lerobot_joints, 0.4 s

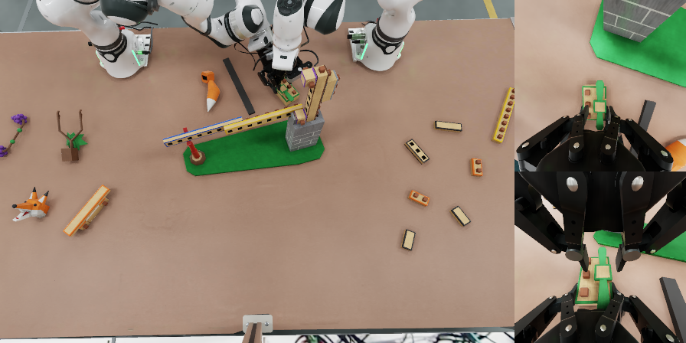R joints 44 48 45 -114 -110 122 130, 138 125 17, 59 38 -71, 54 -84 0, 64. L joints 23 -35 -99 -145 -53 136 -64, 164 125 77, 1 1 -100, 53 -85 0, 47. Camera 867 30 1046, -34 -1 -94, 2 100 -2
{"right_j1.pos": 44.4, "right_j2.pos": 47.7, "right_j3.pos": 45.3, "right_j4.pos": -114.5, "right_j5.pos": -109.6, "right_j6.pos": 121.9, "right_j7.pos": 130.1, "right_grip.pos": 72, "left_j1.pos": 23.5, "left_j2.pos": -35.5, "left_j3.pos": -98.7, "left_j4.pos": -145.5, "left_j5.pos": -53.2, "left_j6.pos": 136.3, "left_j7.pos": -63.7, "left_grip.pos": 52}

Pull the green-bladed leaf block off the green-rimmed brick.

{"right_j1.pos": 44.4, "right_j2.pos": 47.7, "right_j3.pos": 45.3, "right_j4.pos": -114.5, "right_j5.pos": -109.6, "right_j6.pos": 121.9, "right_j7.pos": 130.1, "right_grip.pos": 27, "left_j1.pos": 28.4, "left_j2.pos": -34.7, "left_j3.pos": -104.6, "left_j4.pos": -145.7, "left_j5.pos": -57.0, "left_j6.pos": 140.0, "left_j7.pos": -61.5, "left_grip.pos": 52}
